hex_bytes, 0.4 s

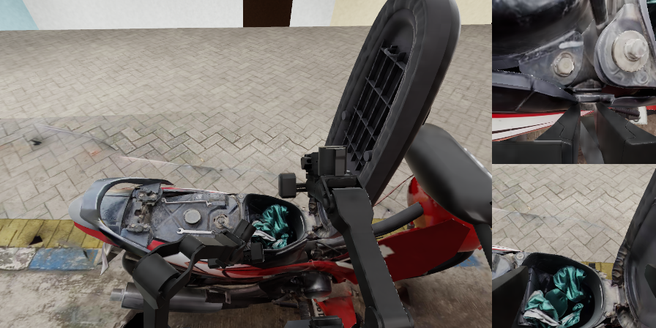R 175 536 446, -7 63 77, 100 2 8, 86. L -21 876 360, 12 95 30, 99 -15 7, 8. Camera 1041, 0 73 69, 100 -1 0

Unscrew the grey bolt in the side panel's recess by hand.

8008008008008008000007ED7F87F27E2815807B9E
